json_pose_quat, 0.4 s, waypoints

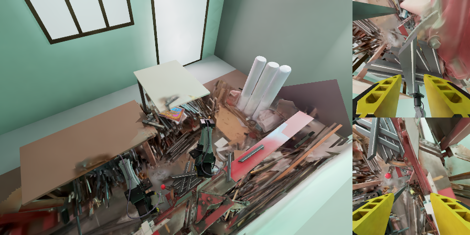R 202 -250 173, 16 47 -87, 94 -35 -1, 70. L 166 132 74, -13 -28 -95, 91 -42 0, 42. Camera 496 -287 1349, -54 36 -76, 55 83 0
{"right": {"position": [0.202, -0.250, 0.173], "rotation": [0.150, -0.794, -0.551, -0.207], "gripper": 0.070}, "left": {"position": [0.166, 0.132, 0.074], "rotation": [0.085, 0.833, 0.530, -0.135], "gripper": 0.042}}

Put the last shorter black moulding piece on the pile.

{"right": {"rotation": [0.151, -0.794, -0.551, -0.206]}, "left": {"position": [0.167, 0.217, 0.124], "rotation": [0.030, 0.935, 0.352, -0.031], "gripper": 0.043}}
